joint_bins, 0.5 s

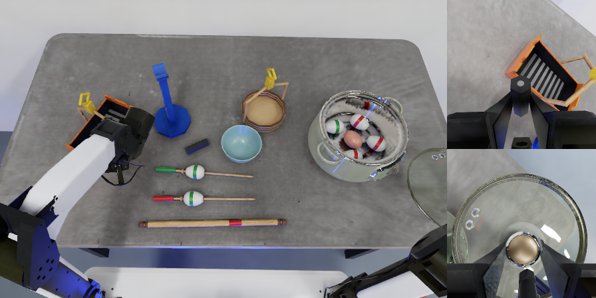R joints -49 100 93 -64 -2 0, 263 -597 159, 19 -23 -96, -75 -66 1, 44. L joints -20 96 73 -56 -36 -125, 349 288 114, 30 52 -80, 87 19 45, 23. Camera -6 -1 852, 45 -1 -89, 1 -100 2

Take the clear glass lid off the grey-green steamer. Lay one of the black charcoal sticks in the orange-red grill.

122 130 88 171 128 129 0 148 123 128 138 150 118 0
